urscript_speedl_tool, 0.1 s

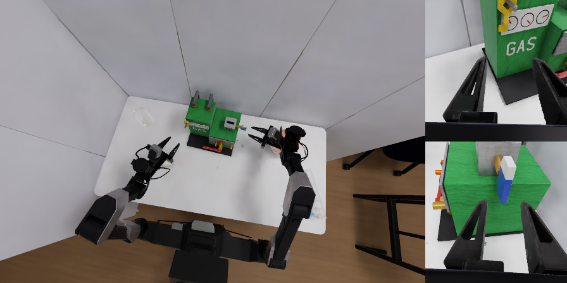R 188 781 271, -88 17 45, 44 -9 89, 33. L -179 763 215, 56 16 81, 82 0 -57, 50. Camera 952, 0 96 27, 100 0 0

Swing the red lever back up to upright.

speedl(in_tool([-0.023, -0.110, -0.031, -0.61, -0.20, 0.23]), a=5) # right
rq_move(199) # right
speedl(in_tool([0.000, 0.000, 0.000, 0.00, 0.00, 0.00]), a=5) # left
rq_move(125) # left
